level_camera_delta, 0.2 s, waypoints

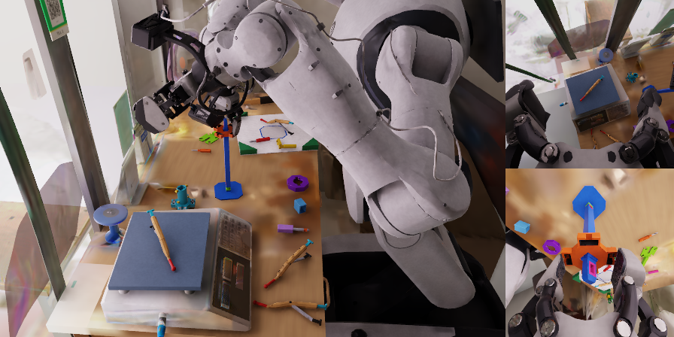R -74 604 1041, -1 100 1, -79 -2 61, 66. L -162 347 679, -76 60 26, 32 0 95, 120. Camera 825, 0 58 82, 100 0 0

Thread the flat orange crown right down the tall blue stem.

R500501500501500500521
